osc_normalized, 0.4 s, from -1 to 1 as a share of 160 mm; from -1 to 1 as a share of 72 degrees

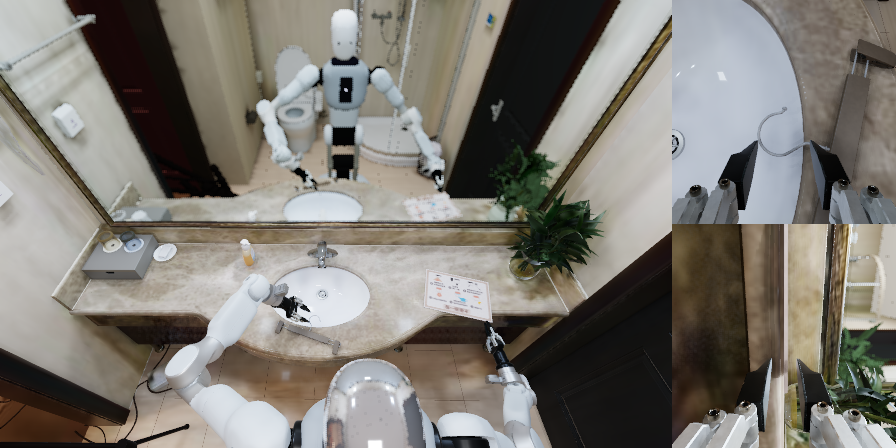R 505 -602 0, 100 8 0, 0 0 100, 23. L 508 181 53, -2 -63 -78, -100 3 0, 46. Camera -86 67 1302, 67 0 -74, 1 -100 1

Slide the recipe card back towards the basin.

[0.112, 0.004, -0.002, -0.001, 0.001, 0.002, 1.00, 0.000, 0.000, 0.000, 0.000, 0.000, 0.000, 0.10]
